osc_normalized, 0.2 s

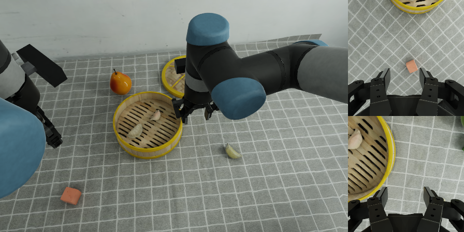R 431 -65 122, 0 0 -100, 10 -100 0, 55. L 346 273 253, 0 0 -100, -72 -69 -1, 45. Camera 84 43 669, 55 -7 -83, -13 -99 0

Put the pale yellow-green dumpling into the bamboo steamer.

[-0.128, -0.189, -0.028, 0.000, 0.007, 0.444, -0.30, 0.000, 0.000, 0.000, 0.000, 0.000, 0.000, -0.06]
